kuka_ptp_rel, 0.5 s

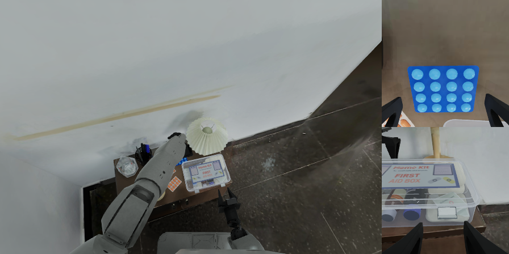R joints 18 -4 18 57 1 39 -8, 362 -94 47, 96 19 -21, 20 -98 0, 44. L joints 23 5 -29 -38 69 45 -41, 546 132 23, 0 0 -100, 31 -95 0, 89. Torso joints -340. Base. Camera 159 59 1020, 51 1 -86, 1 -100 -1

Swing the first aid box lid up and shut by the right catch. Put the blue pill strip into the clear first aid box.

R: PTP_REL {A1 -1.24, A2 0.00, A3 0.00, A4 -0.77, A5 -0.35, A6 -0.15, A7 0.22}
R: GRIP(45.5)
L: PTP_REL {A1 1.86, A2 -1.05, A3 -0.60, A4 4.17, A5 -0.74, A6 -1.26, A7 1.48}
